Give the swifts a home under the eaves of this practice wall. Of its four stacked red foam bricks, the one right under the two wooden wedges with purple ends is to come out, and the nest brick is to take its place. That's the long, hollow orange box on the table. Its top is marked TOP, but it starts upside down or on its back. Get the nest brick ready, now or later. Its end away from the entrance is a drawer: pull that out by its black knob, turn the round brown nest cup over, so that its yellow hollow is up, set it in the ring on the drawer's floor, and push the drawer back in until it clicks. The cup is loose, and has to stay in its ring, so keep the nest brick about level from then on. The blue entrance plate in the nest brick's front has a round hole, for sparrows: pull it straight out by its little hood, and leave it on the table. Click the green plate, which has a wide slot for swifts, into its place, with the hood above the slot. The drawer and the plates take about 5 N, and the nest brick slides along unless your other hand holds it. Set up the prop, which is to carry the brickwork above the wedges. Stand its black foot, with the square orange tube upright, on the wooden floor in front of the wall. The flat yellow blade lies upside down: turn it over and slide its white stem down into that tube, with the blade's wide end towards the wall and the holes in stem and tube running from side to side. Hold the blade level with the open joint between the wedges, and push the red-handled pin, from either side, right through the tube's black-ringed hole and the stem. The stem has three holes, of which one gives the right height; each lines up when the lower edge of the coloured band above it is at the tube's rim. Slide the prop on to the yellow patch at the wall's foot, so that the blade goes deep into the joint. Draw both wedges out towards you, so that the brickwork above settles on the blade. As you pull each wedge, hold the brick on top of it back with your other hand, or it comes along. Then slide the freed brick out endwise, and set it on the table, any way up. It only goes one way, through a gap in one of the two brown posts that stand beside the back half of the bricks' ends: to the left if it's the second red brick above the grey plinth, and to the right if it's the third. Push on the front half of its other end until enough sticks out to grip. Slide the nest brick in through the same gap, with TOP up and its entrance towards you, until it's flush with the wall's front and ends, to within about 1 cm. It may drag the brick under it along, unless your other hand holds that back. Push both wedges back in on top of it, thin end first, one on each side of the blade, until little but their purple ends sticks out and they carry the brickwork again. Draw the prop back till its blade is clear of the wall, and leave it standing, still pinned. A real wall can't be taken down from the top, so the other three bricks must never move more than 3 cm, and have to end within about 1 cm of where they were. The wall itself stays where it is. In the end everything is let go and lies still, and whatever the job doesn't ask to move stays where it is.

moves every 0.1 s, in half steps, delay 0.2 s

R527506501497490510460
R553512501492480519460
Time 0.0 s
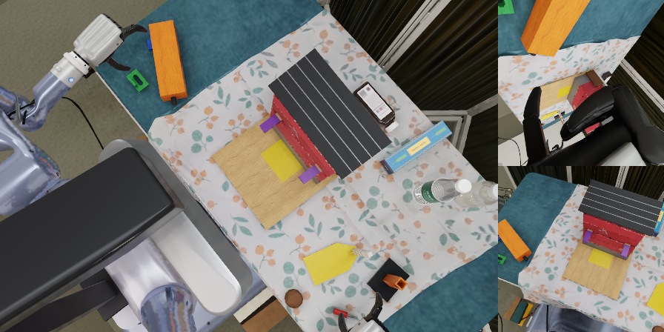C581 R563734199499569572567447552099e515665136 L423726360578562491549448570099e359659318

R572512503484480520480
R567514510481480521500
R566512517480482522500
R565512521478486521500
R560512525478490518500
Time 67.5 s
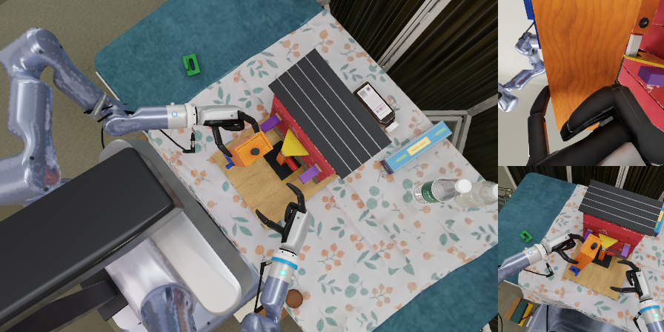C581 R513736264437489577577498563093e522686157 L494729295560484422580512559076e393672331

R507490495502504520500 L525490469478496495490
R505492497503504518500 L521490473481496495490
R507490495504506524500 L526490474480496497490
R507490495503504522500 L526488467480496497490
R504494498501502511500 L515496484488498498490
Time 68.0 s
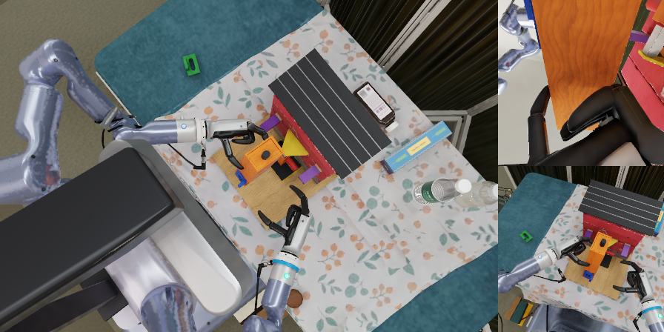C581 R515733263445473579579513560093e523684155 L501724287562464430578520559076e397679330

R503496500501502508500 L510498488491498498490
R503494500501502511500 L512498489491498498490
R504494498501502511500 L512496484490498500490
R504496498501502508500 L510498490493498499490
R501496498501502508500 L508498493494498501490
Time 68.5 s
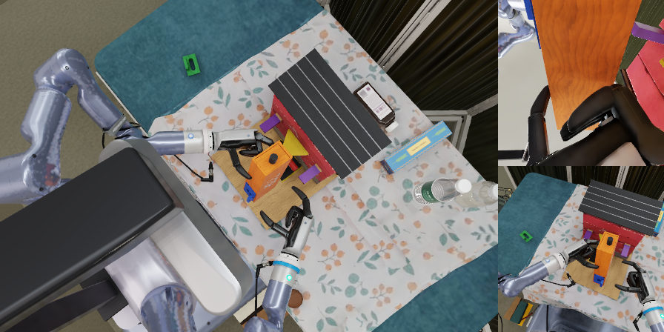C581 R516732262450466580579521558093e523683154 L505722282562455436578525558076e401685328

R501496498501502508500 L508500493496498499490
R503496500501500506500 L508500493496498499490
R503496500501500506500 L506500492496498499490
L507500498
L503504500
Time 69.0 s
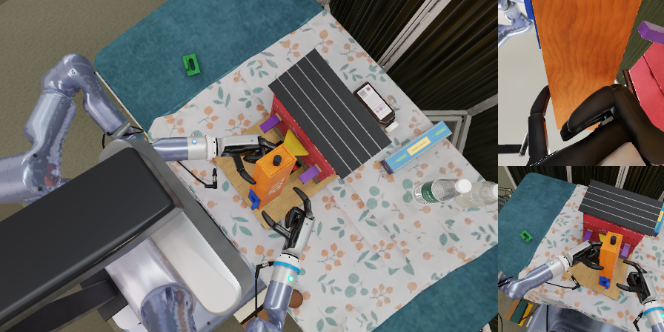C581 R517731262454462580578526557093e523682154 L507720279562450439577527557076e403688326

L500506503
L499506504
L499506504
L499506504
L498506506
L499506504
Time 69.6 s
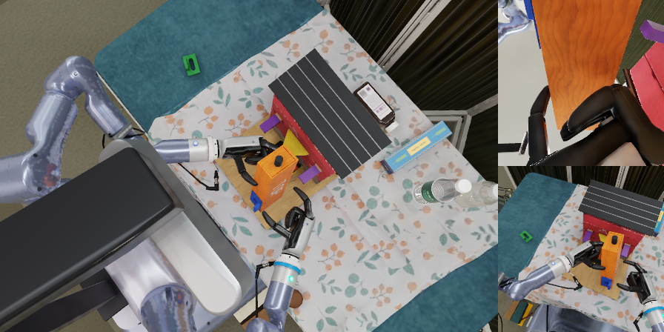C581 R516731262454462580578526557093e523682154 L508720278562450440577527557076e403688326

L499504504
hold
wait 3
R495492516503498502500
R489486530506498502500
R488488528
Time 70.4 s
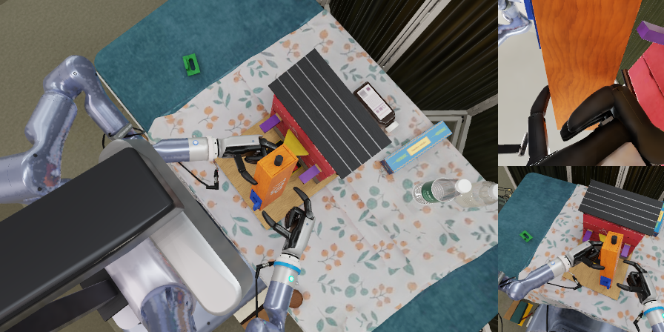C581 R516730264454460579577526558093e523682155 L508721279562451440577527558076e403688326

R493492522504498501500
R494490521506496499500
R492492519
R493494515503498500500
R494496513
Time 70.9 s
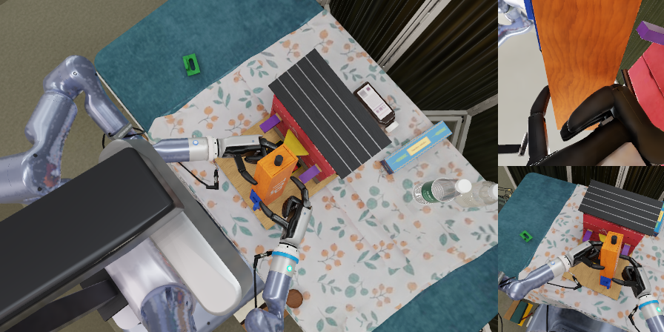C581 R514728269452458577576524561093e524684158 L508721279562451440577527558076e403688326

R493496512
R493496512
R493494512
R497496507
R498498503502500501460
